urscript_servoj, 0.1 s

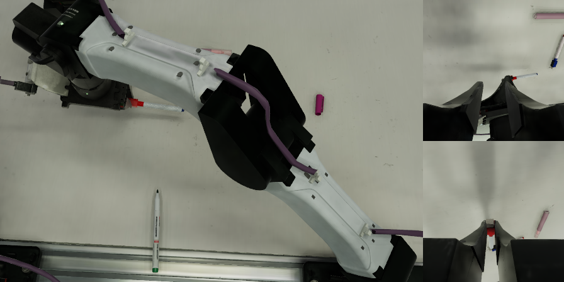R joints 61 142 130 -66 10 -29, 289 108 61, 28 10 -95, 96 -6 28, 12. L joints -19 114 110 -72 3 -22, 379 155 162, 23 -12 -97, 2 -99 13, 38. Camera -99 -65 704, 44 2 -90, 5 -100 1
servoj([1.0617, 2.4731, 2.2651, -1.1466, 0.1822, -0.4993]) # right
rq_move(219) # right
servoj([-0.3331, 1.9947, 1.9135, -1.2526, 0.0474, -0.3806]) # left
rq_move(145) # left

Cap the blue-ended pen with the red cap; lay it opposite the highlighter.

servoj([1.0694, 2.5333, 2.2730, -1.2771, 0.2177, -0.5152]) # right
rq_move(255) # right
servoj([-0.3265, 1.9983, 1.9301, -1.2832, 0.0221, -0.4049]) # left
rq_move(144) # left
